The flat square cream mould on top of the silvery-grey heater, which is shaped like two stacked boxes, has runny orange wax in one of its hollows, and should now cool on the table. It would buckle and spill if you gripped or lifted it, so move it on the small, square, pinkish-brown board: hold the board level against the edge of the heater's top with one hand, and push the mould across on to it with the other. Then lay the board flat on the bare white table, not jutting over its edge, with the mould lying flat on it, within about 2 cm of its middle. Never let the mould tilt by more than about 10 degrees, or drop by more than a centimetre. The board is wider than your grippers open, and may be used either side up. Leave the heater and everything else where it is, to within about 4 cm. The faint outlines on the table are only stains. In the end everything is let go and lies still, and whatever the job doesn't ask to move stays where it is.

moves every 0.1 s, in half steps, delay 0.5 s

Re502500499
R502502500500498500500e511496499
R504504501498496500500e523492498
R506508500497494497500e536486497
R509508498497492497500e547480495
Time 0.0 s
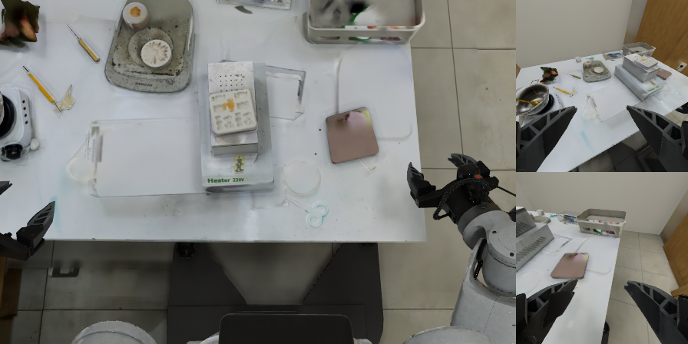C575 R579738318479558579597501525079e570723197 L404705295533558574591499460079e413700181

R509510498495490497500e555474495
R513512499493490496500e565468498
R515512500493490496500e572460500
R515514500491488496500e578452503
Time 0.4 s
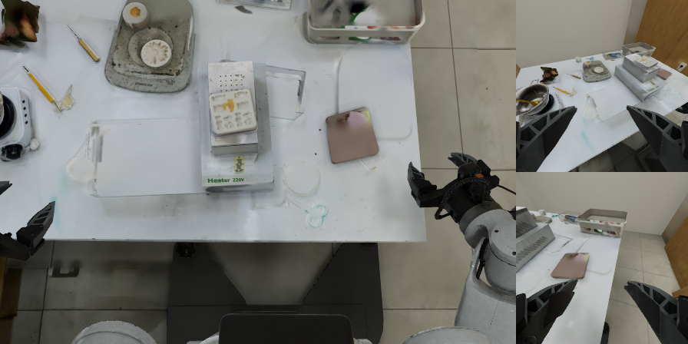C575 R580738318478558578596500527079e574722196 L404705295533558574591499460079e413700181

R515516500488488497500e580444510
R518514502486488497500e583436515
R520514503486488497500e583428523
R521512505484490496500e579420530
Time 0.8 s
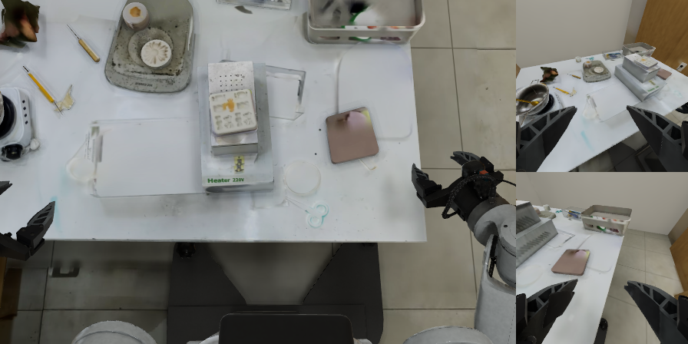C575 R582739319473561574594500534079e587715196 L404705295533558574591499460079e413700181

R521512507483492496500e577414540
R519508513483494494500e570408551
R518510517481494493500e561404561
R513508522481496495500e552402571
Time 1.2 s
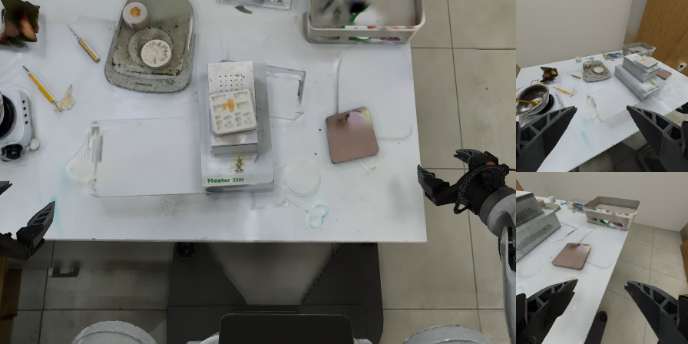C575 R585740320467567567591503542079e603703199 L404705295533558574591499460079e413700181

R512506528481498493500e542402581
R506508533481498493500e529402590
R501508537482500491500e517406597
R496510540482502489500e501412603
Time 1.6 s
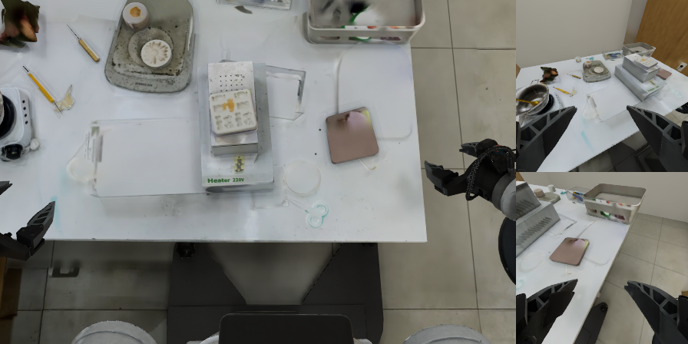C575 R588741323465575557589507545079e617685209 L404705295533558574591499460079e413700181

R484510546482502489500e487420608
R480512548484504490500e474426611
R469514548486504490500e462434610
R462518546486504488500e452444608
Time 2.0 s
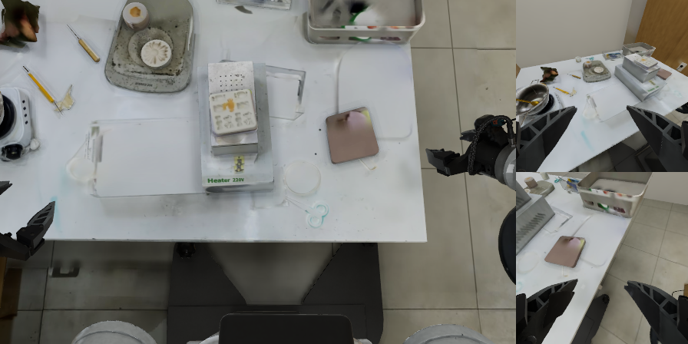C575 R589742330468582547589510544079e623665227 L404705295533558574591499460079e413700181

R453520546487504486500e443454605
R446522542488504489500e434464599
R438524540490502489500e430474592
R436528533490502489500e425482584
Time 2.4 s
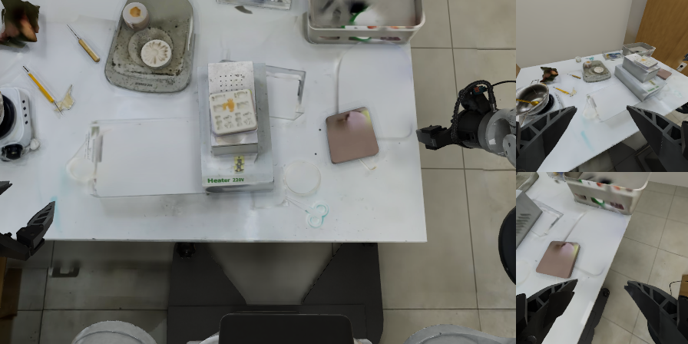C575 R583743340474588538592510539079e619650249 L404705295533558574591499460079e413700181

R429528528492504490500e421488577
R430528524492504490500e421494567
R430530515492502492500e424500557
R433530512494502492500e428504548
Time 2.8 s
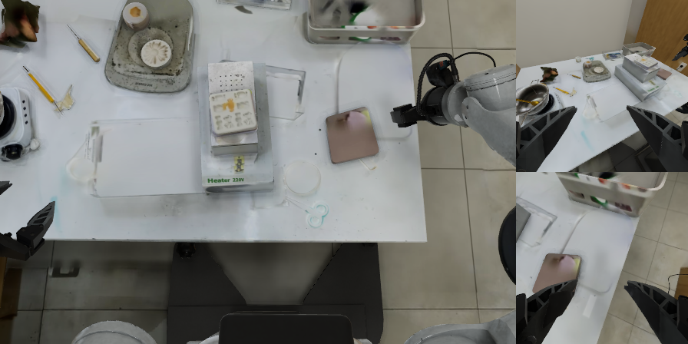C575 R572747349482593532594507534079e607642268 L404705295533558574591499460079e413700181

R436528507496500493500e434506539
R444524502497500495500e443506531
R452522500497502495500e450506525
R463518499e460508519
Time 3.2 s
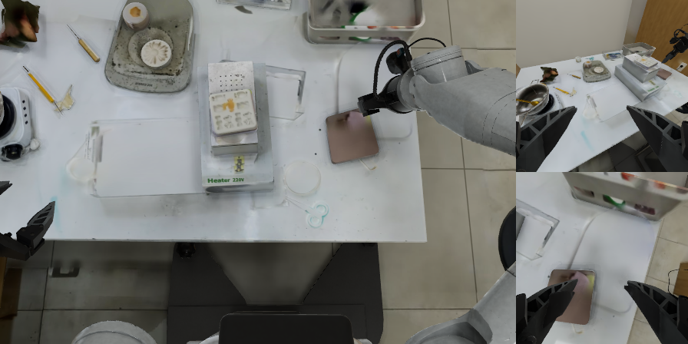C575 R557752354488596527595504530079e592640282 L404705295533558574591499460079e413700181

R471514499499500498500e472506514
R486508499e482504508
R496504501e493502504
hold
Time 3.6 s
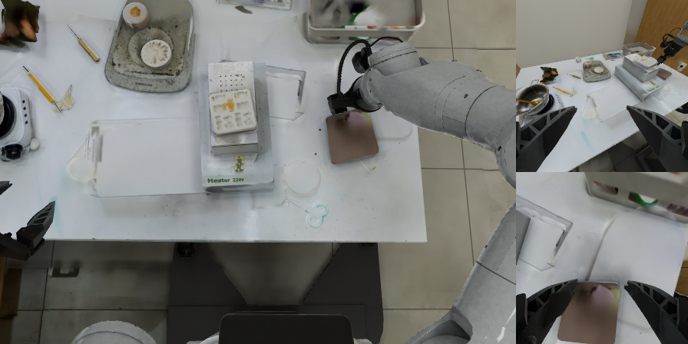C575 R545756355492597524596501529079e580640289 L404705295533558574591499460079e413700181

hold
hold
hold
R500504500498500500495
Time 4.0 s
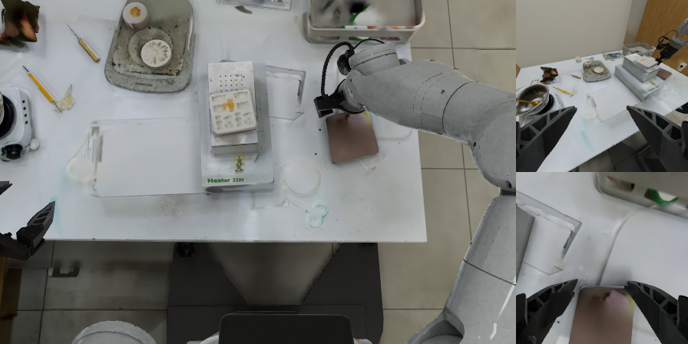C575 R541758355493597524596500529079e576641291 L404705295533558574591499460079e413700181

R502510500498500500495
R500518500500500500486
R500526498500500500489
R503524495500500500488 Le496486491
R504520491500500500492e487500503 Le496484491
R507512481498502500500e490488499
